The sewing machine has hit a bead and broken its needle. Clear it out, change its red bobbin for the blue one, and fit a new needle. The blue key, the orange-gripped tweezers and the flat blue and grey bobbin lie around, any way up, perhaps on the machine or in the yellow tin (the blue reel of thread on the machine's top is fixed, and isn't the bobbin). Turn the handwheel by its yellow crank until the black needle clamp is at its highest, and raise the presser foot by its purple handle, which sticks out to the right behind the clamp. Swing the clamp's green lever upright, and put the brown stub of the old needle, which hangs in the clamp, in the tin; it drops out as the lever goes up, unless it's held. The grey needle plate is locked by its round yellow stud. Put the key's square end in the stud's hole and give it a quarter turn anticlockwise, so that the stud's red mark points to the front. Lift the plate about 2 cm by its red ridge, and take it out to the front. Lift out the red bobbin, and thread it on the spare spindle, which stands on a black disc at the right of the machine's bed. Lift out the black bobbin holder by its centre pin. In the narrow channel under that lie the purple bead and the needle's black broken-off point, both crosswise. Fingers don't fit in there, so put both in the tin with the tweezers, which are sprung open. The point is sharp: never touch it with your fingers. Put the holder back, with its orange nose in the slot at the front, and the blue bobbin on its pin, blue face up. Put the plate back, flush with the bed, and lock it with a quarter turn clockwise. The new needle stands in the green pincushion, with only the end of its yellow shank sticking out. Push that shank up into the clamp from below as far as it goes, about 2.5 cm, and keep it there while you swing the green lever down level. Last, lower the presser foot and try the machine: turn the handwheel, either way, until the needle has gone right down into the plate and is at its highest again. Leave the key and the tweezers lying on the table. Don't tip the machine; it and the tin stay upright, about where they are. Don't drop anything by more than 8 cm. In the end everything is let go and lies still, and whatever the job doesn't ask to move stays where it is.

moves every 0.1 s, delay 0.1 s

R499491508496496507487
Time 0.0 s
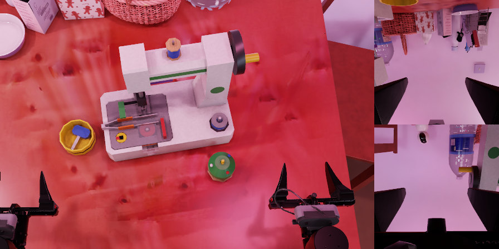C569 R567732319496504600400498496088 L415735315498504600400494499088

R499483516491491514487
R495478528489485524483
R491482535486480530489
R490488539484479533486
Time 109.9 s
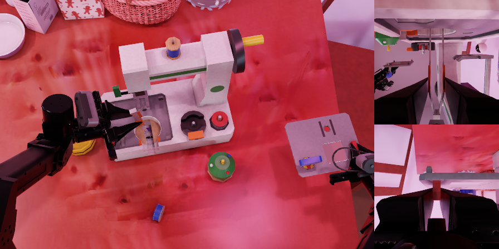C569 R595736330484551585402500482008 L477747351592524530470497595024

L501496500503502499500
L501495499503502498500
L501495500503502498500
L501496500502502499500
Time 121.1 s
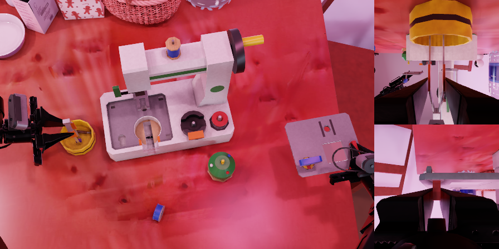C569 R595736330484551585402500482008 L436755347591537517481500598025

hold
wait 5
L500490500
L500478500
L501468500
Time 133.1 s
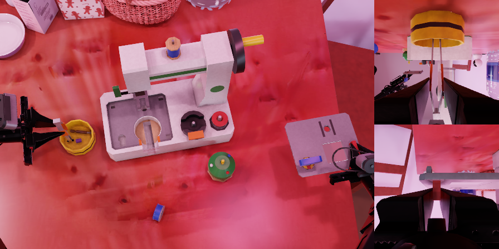C569 R595736330484551585402500482008 L430755347591536517481500598023

L501500500500500500496
L501500500499500500489
L501500500499500500494
hold
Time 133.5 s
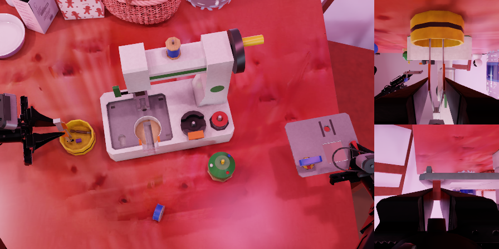C569 R595736330484551585402500482008 L430755347591536517481500598024

hold
hold
hold
hold
hold
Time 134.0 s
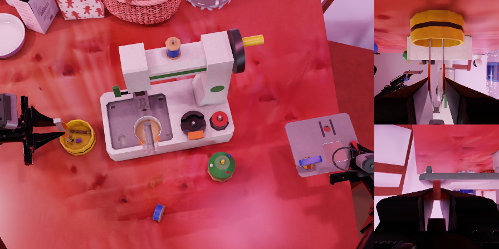C569 R595736330484551585402500482008 L431755347592536517481501598024

hold
L500489500
L500476500
L500468499
L500467497499499501500
L499479492489491507500
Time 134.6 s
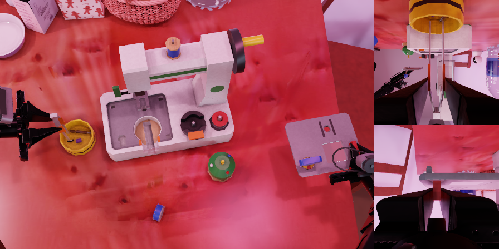C569 R595736330484551585402500482008 L431746347591537517481501598024

L499490488481484514500
L498501487477480517500
L496508487476478518500
L495512487476477518500
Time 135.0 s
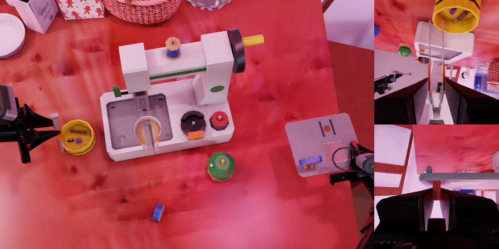C569 R595736330484551585402500482008 L431742342581555522462519591024

L495512487477477518500
L495514485477477518500
L494515484478477519500
L494516484478477519500
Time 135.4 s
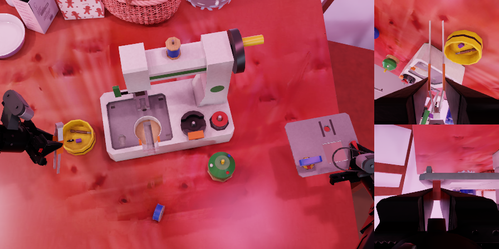C569 R595736330484551585402500482008 L431747335560578519435534568024

L494516483478477518500
L495518482477477518500
L495518482477478519500
L494520483478478519500
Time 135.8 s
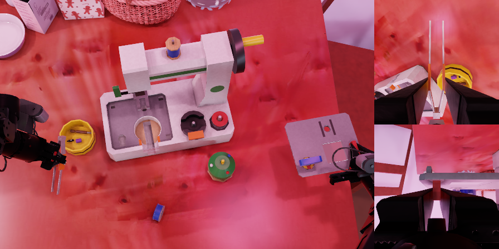C569 R595736330484551585402500482008 L431754327537593504413533536024

L494520483479478519500
L494521484479477519500
L495522484478478519500
L495524486480480518500
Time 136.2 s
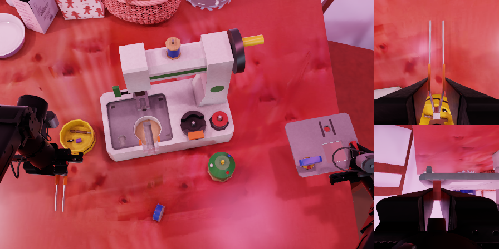C569 R595736330484551585402500482008 L430763320517597481402518503024

L495525488482482517500
L495521494490488511500
L496517498497495506500
L497514502501499503500
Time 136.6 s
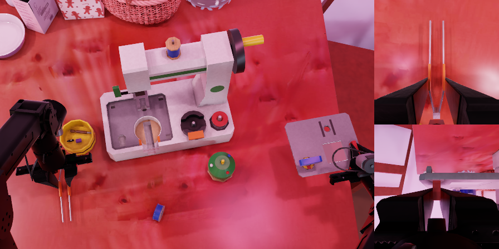C569 R595736330484551585402500482008 L430771315508592462402501482024

L497514503
L497509503
L497504503
L497502503
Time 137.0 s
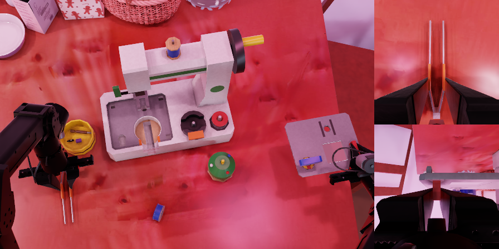C569 R595736330484551585402500482008 L430775315508592462402501481024

L497501502
L497501502
L497501502
L497501502
L496501502
L497501502
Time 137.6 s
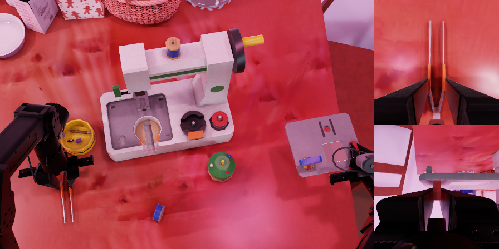C569 R595736330484551585402500482008 L429776315507592463402500481024

hold
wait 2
L499500500
L500500499
L501499499501500500518
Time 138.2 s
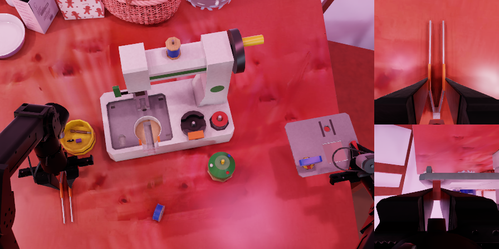C569 R595736330484551585402500482008 L429776315506593463402499482024

L501499500501500500518
L500499501501500500510
hold
hold
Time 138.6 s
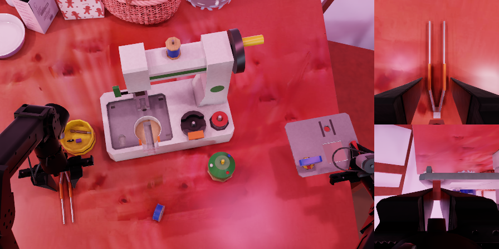C569 R595736330484551585402500482008 L429776315506593463402499482041

hold
L500488504
L499477507
L508470509505503499495
L518470509508506498495
L535472512514510497492
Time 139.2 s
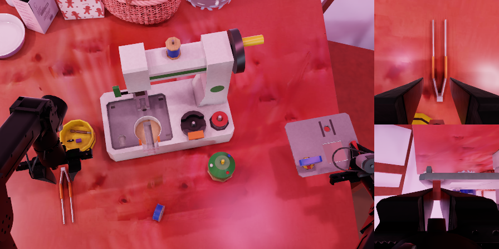C569 R595736330484551585402500482008 L431768319506595468401501484039

L545475515519512496494
L551478517521512495493
L552481520521512495500
L552483520521511495495
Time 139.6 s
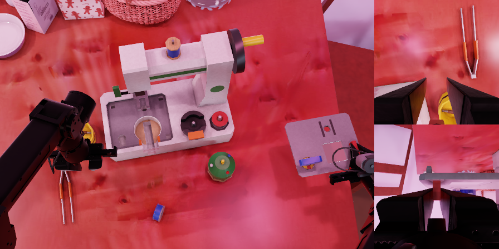C569 R595736330484551585402500482008 L448758324507599490400507501029

L553483521522511495500
L553484522523511495495
L554485523523512495500
L555486523522512495500
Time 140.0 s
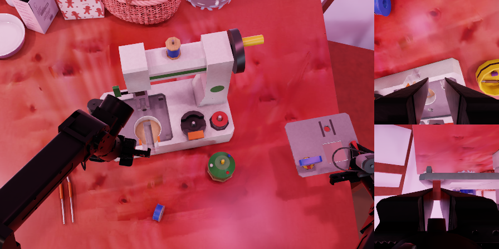C569 R595736330484551585402500482008 L468753330512598515402509520023

L556487524522511495500
L556490524523512495500
L556490526523512495500
L552494526522512495500
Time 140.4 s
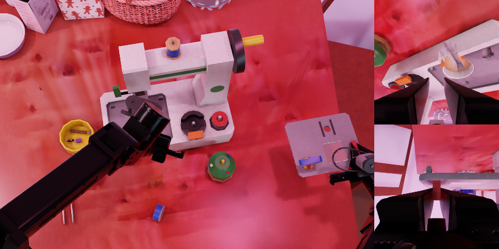C569 R595736330484551585402500482008 L488750337521590537407506537022

L547497525521511495500
L535502522515508496500
L524505519510505498500
L513503513506502499500
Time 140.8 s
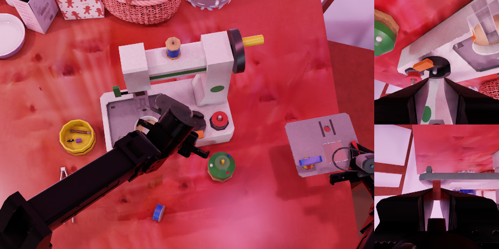C569 R595736330484551585402500482008 L503751345530580551413501549022

L508498507504501498500
L505496504503500498500
L504496504
L503497503
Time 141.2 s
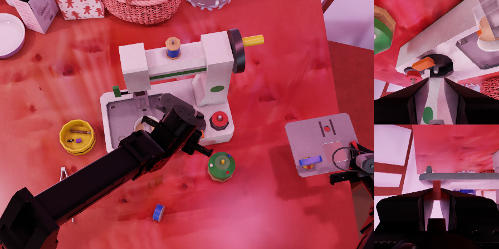C569 R595736330484551585402500482008 L505752347531579554413500550022

L503497503
L503497503
L503498503
L503497503
L503497503
L503497503
L503497503
L503497503
L503498502
L502499501
